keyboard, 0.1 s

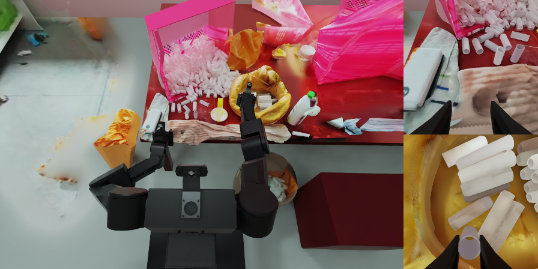R 263 1137 835, 11 89 44, 97 -1 -24, 20. L -179 1069 612, 9 47 88, 99 0 -10, 40. Camera 1198, 0 88 48, 100 0 0

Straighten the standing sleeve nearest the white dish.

R> x13
